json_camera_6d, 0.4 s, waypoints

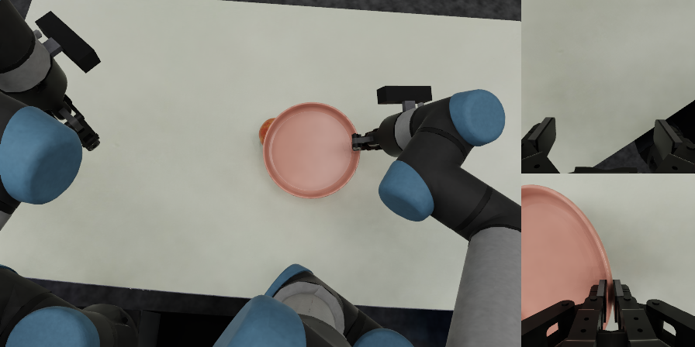R 202 -58 821, -31 6 95, 95 -7 31, 6. L -294 -74 647, 0 37 93, 73 64 -25, 85. Camera 890, 2 -36 -93
{"right": {"position": [0.202, -0.058, 0.821], "rotation": [-0.083, -0.996, 0.040, 0.947, -0.066, 0.315], "gripper": 0.006}, "left": {"position": [-0.294, -0.074, 0.647], "rotation": [0.685, -0.678, 0.267, 0.729, 0.637, -0.250], "gripper": 0.085}}

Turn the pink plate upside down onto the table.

{"right": {"position": [0.076, -0.147, 0.790], "rotation": [-0.217, -0.948, -0.232, 0.932, -0.272, 0.240], "gripper": 0.000}, "left": {"position": [-0.303, -0.105, 0.658], "rotation": [0.708, -0.685, 0.173, 0.703, 0.663, -0.256], "gripper": 0.073}}
